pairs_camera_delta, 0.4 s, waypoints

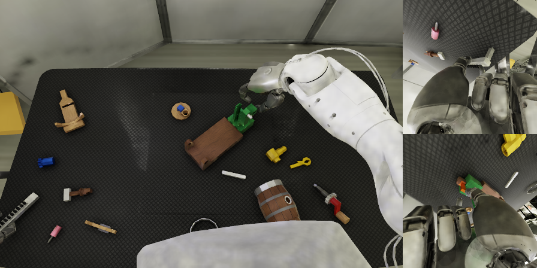R 152 -89 821, -8 44 89, 62 73 -31, 22, tips -39 -82 197, -36 -107 196, -18 -77 99, 1 -78 93, 19 -85 82. L -509 229 718, 13 20 97, -87 -46 21, 38, tips -49 75 198, -48 122 199, -21 74 101, -1 77 95, 18 83 84. Camera 786, 0 -42 -91

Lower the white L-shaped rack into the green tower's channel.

R: position x=+0 y=+0 z=+0 rotation rx=+0.1 ry=+0.1 rz=+0.0 grip=+2 thumb thumb_x=+0 thumb_y=+0 thumb_z=+0 index index_x=+0 index_y=+0 index_z=+0 | L: position x=+3 y=+0 z=+10 rotation rx=+0.0 ry=+0.4 rz=-0.2 grip=-15 thumb thumb_x=+3 thumb_y=+5 thumb_z=-2 index index_x=+3 index_y=-6 index_z=-2 little little_x=+0 little_y=+0 little_z=+0
